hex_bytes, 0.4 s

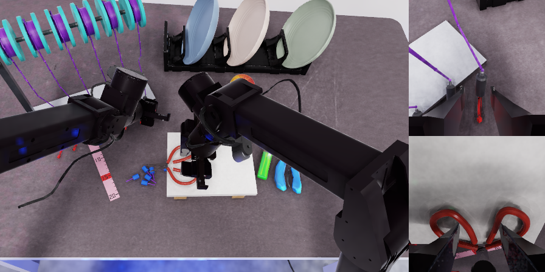R 6 628 299, -34 94 -2, 5 0 -100, 43. L -103 661 461, 15 74 66, 97 1 -23, 29. Camera 712, 7 86 50, 100 -8 0

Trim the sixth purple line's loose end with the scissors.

7F880E8107F67E4800FFF7FE7FC7FF80681A807A74
